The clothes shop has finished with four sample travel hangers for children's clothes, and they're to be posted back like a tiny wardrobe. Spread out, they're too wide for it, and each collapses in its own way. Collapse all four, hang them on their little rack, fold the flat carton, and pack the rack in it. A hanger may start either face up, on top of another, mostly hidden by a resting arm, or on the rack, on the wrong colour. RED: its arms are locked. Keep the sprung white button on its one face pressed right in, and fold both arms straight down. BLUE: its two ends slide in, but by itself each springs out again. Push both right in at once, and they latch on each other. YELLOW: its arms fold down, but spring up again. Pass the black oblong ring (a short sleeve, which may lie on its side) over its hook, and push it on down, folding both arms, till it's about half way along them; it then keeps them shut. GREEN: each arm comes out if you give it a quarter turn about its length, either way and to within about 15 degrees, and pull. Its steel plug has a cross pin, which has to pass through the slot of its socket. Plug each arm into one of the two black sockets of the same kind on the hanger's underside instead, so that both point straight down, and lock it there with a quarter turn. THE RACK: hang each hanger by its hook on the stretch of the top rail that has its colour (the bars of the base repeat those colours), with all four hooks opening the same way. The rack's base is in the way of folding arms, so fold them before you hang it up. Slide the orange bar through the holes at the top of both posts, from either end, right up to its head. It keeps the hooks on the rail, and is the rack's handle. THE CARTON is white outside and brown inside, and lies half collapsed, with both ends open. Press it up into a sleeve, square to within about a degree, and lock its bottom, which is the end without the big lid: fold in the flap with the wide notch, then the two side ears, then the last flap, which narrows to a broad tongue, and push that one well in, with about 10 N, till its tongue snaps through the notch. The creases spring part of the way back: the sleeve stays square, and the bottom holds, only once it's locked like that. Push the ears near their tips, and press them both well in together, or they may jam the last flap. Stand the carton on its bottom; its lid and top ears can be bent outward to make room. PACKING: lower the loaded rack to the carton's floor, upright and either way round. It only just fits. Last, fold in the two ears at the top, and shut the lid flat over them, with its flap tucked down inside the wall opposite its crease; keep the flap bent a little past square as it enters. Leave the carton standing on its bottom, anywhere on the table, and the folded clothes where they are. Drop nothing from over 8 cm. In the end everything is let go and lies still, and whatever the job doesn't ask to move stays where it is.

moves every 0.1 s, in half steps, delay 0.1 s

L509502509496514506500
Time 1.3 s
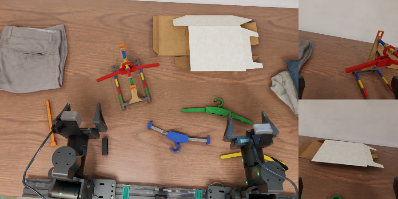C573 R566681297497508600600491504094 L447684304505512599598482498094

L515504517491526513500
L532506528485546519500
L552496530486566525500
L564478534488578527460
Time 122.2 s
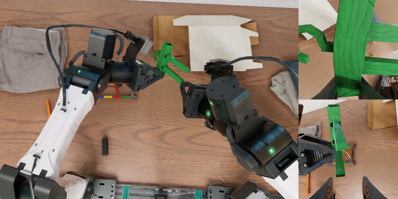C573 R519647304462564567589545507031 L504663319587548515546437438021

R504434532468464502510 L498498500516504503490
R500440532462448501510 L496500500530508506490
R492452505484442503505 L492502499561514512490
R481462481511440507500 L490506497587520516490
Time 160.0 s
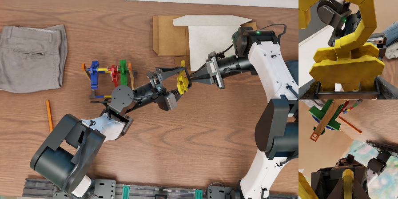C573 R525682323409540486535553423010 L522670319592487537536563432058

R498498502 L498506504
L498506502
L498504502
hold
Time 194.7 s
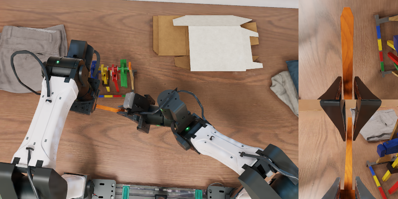C573 R472689300408534520521501598017 L451690305501600498522502597021

R496496500
R494488504
R494488504 L496500502
R494488504 L494470502
R494488504506500502490 L490440503
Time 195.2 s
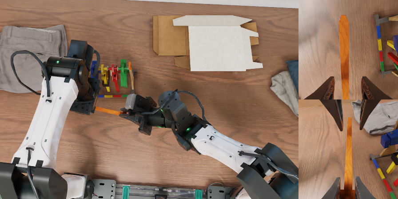C573 R473691299409536519521504598017 L451689304501600498522502597029

R534480502506496502490 L481450511502530502510
R576474501504492502490 L471480518502560502510
R610464498506488504490 L465502512496584502505
R617456486510482505490 L465506512494598502500
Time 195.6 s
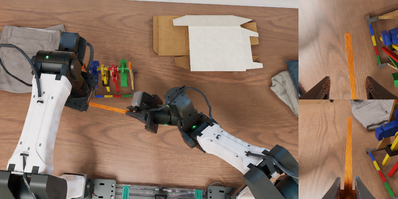C573 R481691301410539519523506597017 L449682306501600501536499593038

R619462484510476505490 L465508516494604502500
R623466485510474505490 L465508516494606502500
R628466493515472509490 L465506518494608502500
R622450502525468512490 L463506519494608502500
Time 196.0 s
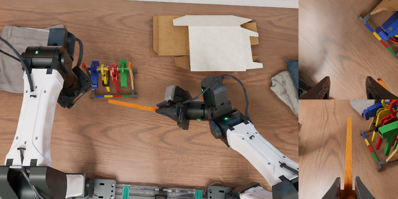C573 R504690301411543513521514597017 L443681308500600500575500566039

R616436522535466518490 L465508522496610502500
R613440540545466519490 L465508522496610502500
R585460568553470516490 L468510526496610502500
R564472588557472514490 L468510528496610502500
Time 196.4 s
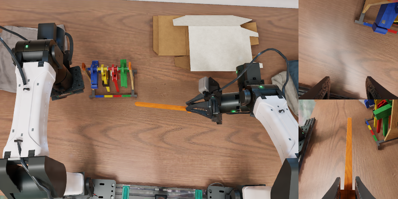C573 R525685303409541501512525596017 L438681312500600500598500521039

R535484602555478510490 L472512530494608502500
R513494601545482507490 L474514534494608502500
R501496596528488506490 L476516536494608500500
R497498594516492505490 L479518538494608500500
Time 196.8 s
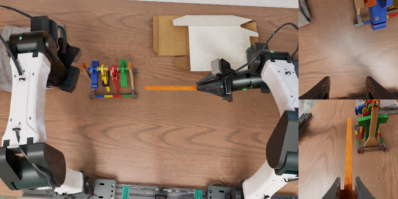C573 R532684319407538498501508600017 L434682317499600500595501469039

R496502590510494505490 L481522539496608500500
R496504590506494506490 L485524543496608498500
R494502559506496506490 L489526547496608498500
R492502529506496506490 L494530553496608498500
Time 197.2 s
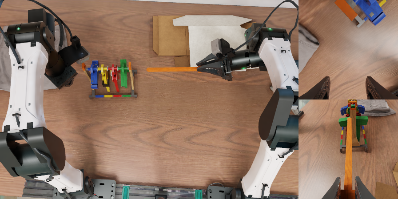C573 R533685335407538497499504600017 L431683323498600499567501426039

R490496507504498506490 L497532548496596498500
R490494505504498504490 L501532546496586498500
R490496503 L505530544498576498500
R490496503 L507530544498570498500
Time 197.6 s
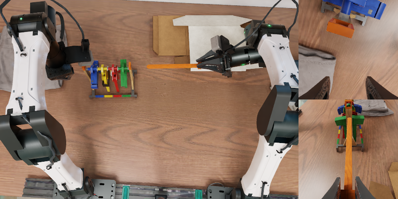C573 R533685337407538497498503600017 L430686330498600498528499404039

R490496503 L504524532498550498500
R492498503 L505520520498532498500
R496500500 L507516512498518498500
L507514510498510498500
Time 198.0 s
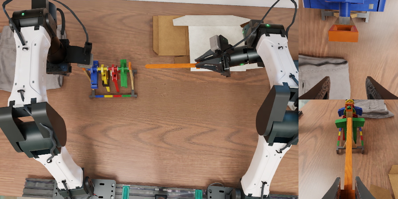C573 R532684337407536497498503600017 L430688333498600498506498400039

L509514509498506498500
L509516509498504498500
L507514508
L504508504
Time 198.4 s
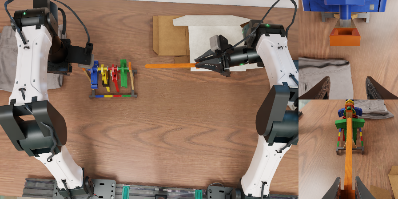C573 R531684337407536497498502600017 L430689334498600498503498400039

L502504502
hold
hold
hold
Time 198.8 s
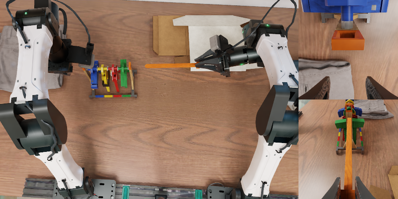C573 R531684337407536497498502600017 L430690334498600497502497400039

hold
R492494497500502498490 L524508500500500498495
R484488495500502496490 L542514501500500498495
R483486487494502496490 L542514497
R481472483494504494490 L539516489496496496500
R483462485497504492490 L533516486494494498500
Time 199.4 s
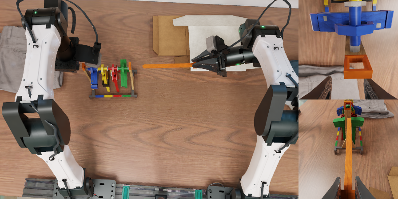C573 R529686338407536497497501600017 L436690337498600500499500400035

R485456483497504492490 L531516486494494498500
R487464483497504492490 L529514486494492498500
R489476485496504494490 L521514485494492498500
R489482487496504494490 L519512485494492498500
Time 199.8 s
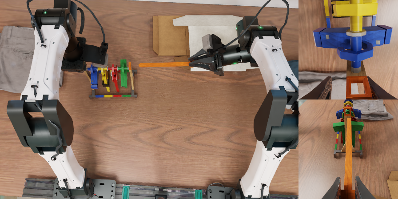C573 R526683337407537498498501600017 L441691337498600500498500400035

R489482487496504494490 L519512485494494498500
R493478486498502494490 L513512485494494498500
R495476486498502494490 L507512485496494498500
R495476488 L503512486496494498500
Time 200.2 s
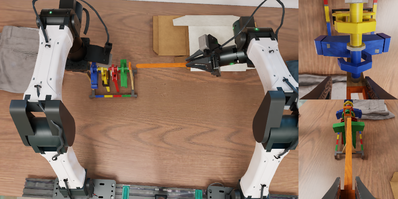C573 R524684337407538498499503600017 L443691337498600500499500400035

R495476488 L503510484494494498500
R493476488 L503508484494494498500
R497476488 L503508486496494498465
R499476488 L501506486496496498465
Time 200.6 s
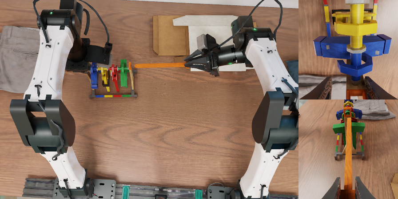C573 R523684337408538497499503600017 L443692336499600499500499400026

R501478490 L501500492498496500483
R503478490504502496490 L501500492498498500482
R503478490504502496490 L502502494498498500482
R503478488 L502502496
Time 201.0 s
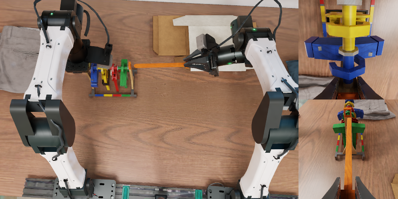C573 R523684337408538497499504600017 L443692336499600499501499400018

R501478492 L500500496
R502488496
hold
R500506498
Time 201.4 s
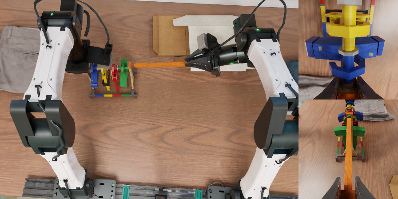C573 R523680336408539499500502600017 L443692336499600499501499400018

R500504500
hold
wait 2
R496500500500502500490
R494500498500504502490
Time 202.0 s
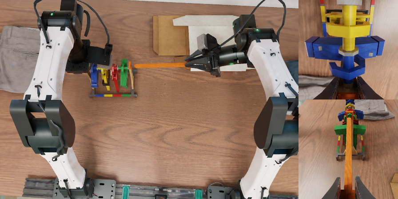C573 R523681336408540499500502600017 L443692336499600499502499400018

R492498497
R492494495
R490492497
R490492497
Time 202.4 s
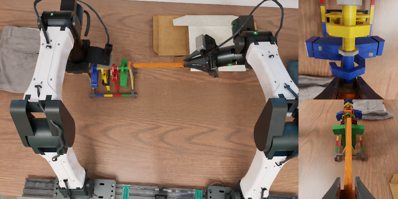C573 R522682336408540500501502600016 L443692336499600499502499400018

R488492497
R488492497
R488494495
R488494495
